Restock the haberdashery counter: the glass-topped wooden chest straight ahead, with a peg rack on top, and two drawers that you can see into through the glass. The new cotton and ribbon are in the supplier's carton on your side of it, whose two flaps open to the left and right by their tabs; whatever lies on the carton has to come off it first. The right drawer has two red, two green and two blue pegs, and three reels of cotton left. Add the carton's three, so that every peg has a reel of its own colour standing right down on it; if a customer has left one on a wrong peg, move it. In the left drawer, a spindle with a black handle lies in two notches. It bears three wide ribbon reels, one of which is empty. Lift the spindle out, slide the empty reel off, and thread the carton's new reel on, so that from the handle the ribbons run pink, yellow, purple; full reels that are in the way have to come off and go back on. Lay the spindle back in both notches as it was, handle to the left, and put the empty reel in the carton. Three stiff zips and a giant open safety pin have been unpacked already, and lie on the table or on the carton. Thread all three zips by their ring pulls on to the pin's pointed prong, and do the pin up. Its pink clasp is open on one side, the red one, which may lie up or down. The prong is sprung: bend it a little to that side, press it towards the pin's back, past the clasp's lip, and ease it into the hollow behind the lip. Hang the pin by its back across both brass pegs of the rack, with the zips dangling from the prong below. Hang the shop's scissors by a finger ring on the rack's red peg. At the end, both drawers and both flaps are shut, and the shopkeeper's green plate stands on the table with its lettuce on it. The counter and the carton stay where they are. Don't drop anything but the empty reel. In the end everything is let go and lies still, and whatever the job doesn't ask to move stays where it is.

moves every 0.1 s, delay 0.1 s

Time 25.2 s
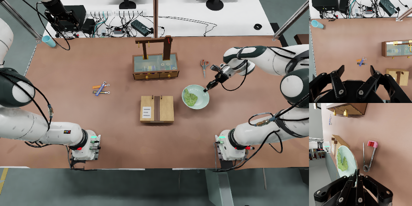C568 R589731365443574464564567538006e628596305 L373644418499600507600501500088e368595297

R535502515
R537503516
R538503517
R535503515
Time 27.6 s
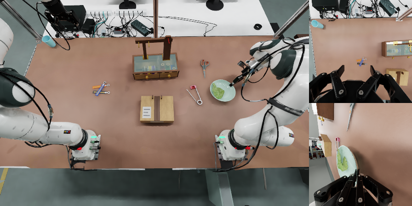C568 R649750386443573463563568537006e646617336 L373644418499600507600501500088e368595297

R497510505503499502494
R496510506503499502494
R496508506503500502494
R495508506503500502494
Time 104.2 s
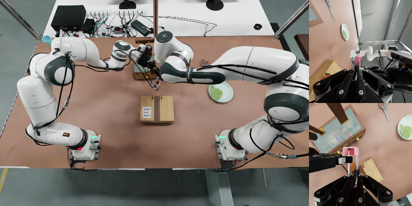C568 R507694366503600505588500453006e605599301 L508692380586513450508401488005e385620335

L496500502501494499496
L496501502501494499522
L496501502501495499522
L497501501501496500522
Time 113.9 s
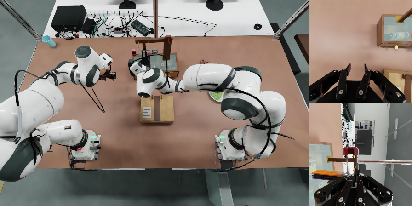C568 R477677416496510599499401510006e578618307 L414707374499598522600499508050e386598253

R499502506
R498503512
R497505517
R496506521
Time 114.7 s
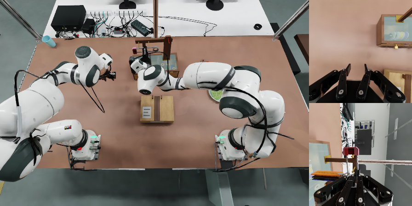C568 R478678422495510599499401510006e578619309 L414707374499598522600499508050e386598253

R491506527
R491505526
R491505524
R491504523
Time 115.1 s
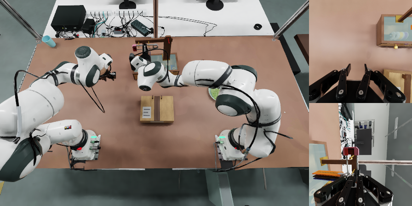C568 R478678428495510599500401510006e576622312 L414707374499598522600499508050e386598253

R491507521
R492510518
R493512516
R493513514
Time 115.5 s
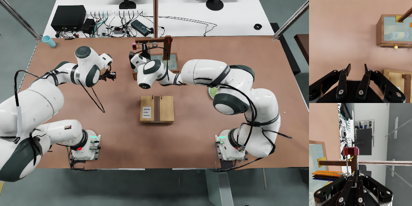C568 R477679432495510599500401510006e575625314 L414707374499598522600499508050e386598253

R493513513
R494511512
R494509511
R495507510
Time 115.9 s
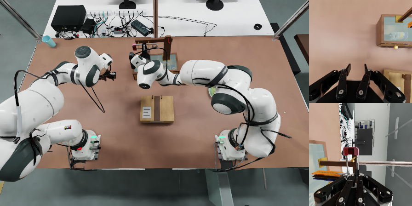C568 R477681432495510599499401510006e575626315 L414707374499598522600499508050e386598253

R495505510
R495505510
R495505510
R495505510
R496505509
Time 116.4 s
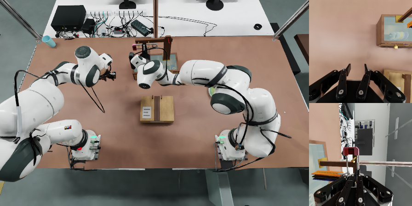C568 R476682433495510599499401510006e574627315 L414707374499598522600499508050e386598253

R496503506
R497502503
R498500499
R499499498
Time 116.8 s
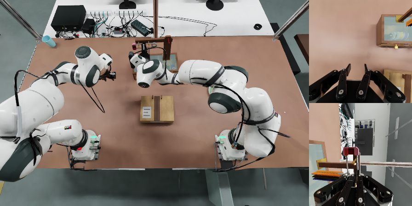C568 R475683436496510599499400510006e573629317 L414707374499598522600499508050e386598253

R501498497
R502498498
R503499498
R503499499
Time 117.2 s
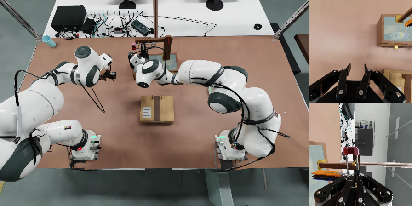C568 R475683435495510599499401510006e573630317 L414707374499598522600499508050e386598253

R503499499
R503499498
R502499498
R502499498
R502499498
R503499498
R503499498
R502499498
R502500499
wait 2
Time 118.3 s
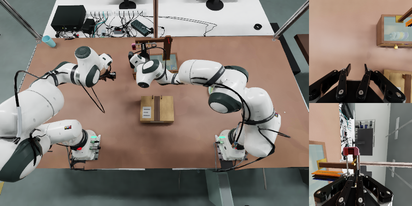C568 R475683435496510599499401510006e573629317 L414707374499598522600499508050e386598252

hold
hold
hold
hold
R500500500500500500518
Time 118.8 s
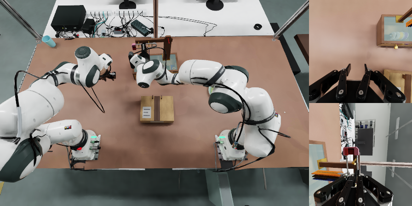C568 R475683435496510599499401510006e573629316 L414707374499598522600499508050e386598252

R499500500500500500518
R500500500500500500518
R500500500500500500508
R500500485
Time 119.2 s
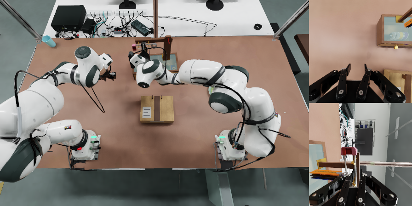C568 R475682435496510599499400510024e574628316 L414707374499598522600499508050e386598252

R501501470
R501500462
R507501454497503501500
R515503451495505502500
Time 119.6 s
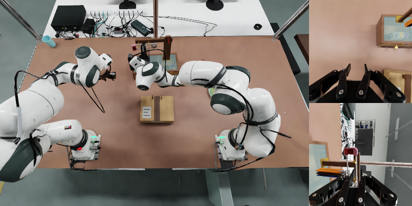C568 R475682429496510599497401510024e574626314 L414707374499598522600499508050e386598252

R516505463495506502500
R526510469491510503526
R535516474488514503526
R530516482489512503526
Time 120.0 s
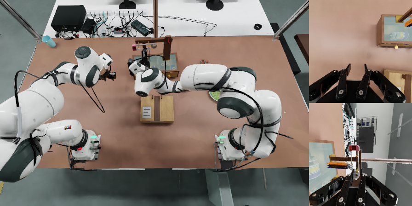C568 R479682418502515599499401515030e576621309 L414707374499598522600499508050e386598252

R533517482488514502514
R537519482486516502500
R530517486488513502500
R532518488487514503500
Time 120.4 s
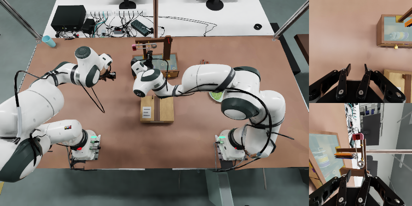C568 R489686413516525595505403525050e578618308 L414707374499598522600499508050e386598252

R538520490485515504500
R532518492487513503500
R535518493487514504500
R538520493486515505500
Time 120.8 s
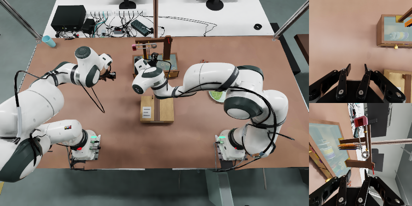C568 R500690411529537588512407535050e580616308 L414707374499598522600499508050e386598252

R532518493488513505500
R534519494487514506500
R538520494486516507500
R531518494488513506500
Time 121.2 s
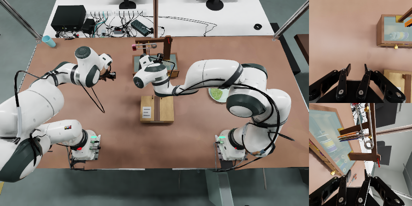C568 R511695410540549578523413543050e583615309 L414707374499598522600499508050e386598252

R533518496488514507500
R536520495487515508500
R530517495489513507500
R533517496489514508500
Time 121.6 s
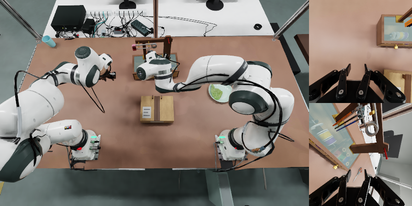C568 R520699410546557568533418547050e585614311 L414707374499598522600499508050e386598252

R535519496488516510500
R528517495490513509500
R531517497490515510500
R533520497490516512500
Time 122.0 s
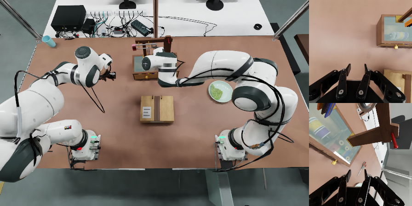C568 R531703410551566555544425549050e589612313 L414707374499598522600499508050e386598252

R525518497492513511500
R528518500492514513500
R531520500492516514500
R524517499493514513500
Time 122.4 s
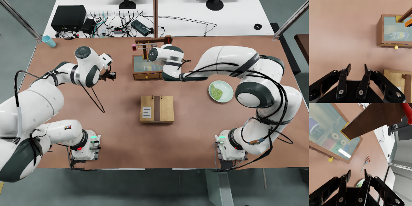C568 R541708410552575542557433548050e593611315 L414707374499598522600499508050e386598252

R528517501494516514500
R530518502494517515500
R524516501495515513500
R528516503496516514500
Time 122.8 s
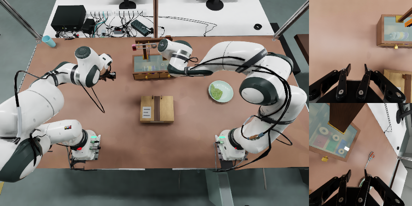C568 R552713412548583527571445543050e599609317 L414707374499598522600499508050e386598252

R530518504496518515500
R523515503497515513500
R527515505497516514500
R529516506497518515500
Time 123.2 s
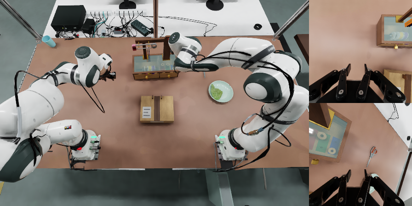C568 R561717413543588517581453535050e603608319 L414707374499598522600499508050e386598252

R523513505498515514500
R527514508498516515500
R529515509498517516500
R522512507498514513500
